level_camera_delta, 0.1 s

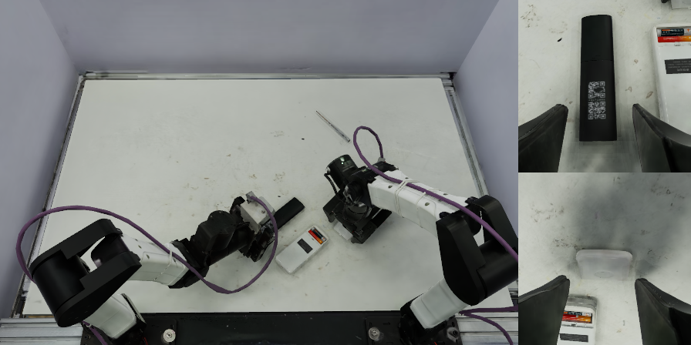R 207 921 398, 15 97 19, 69 4 -72, 62. L 6 902 389, 70 40 59, 64 1 -77, 65. Camera 947, 0 86 51, 100 0 0

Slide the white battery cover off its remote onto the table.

R499501503499500499501 L500500500500500500499
